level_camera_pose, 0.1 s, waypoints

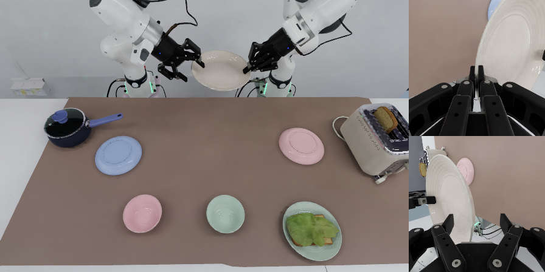R -28 516 635, 68 73 6, -73 68 -5, 78. L 149 516 649, -68 73 -5, -73 -68 -6, 6. Camera 886, 1 81 59, 100 -1 0
R493629409568573506427568495078 L537629412432573495427432494006

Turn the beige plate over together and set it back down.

R493629409568574506427568496074 L538629412432573495427432494000
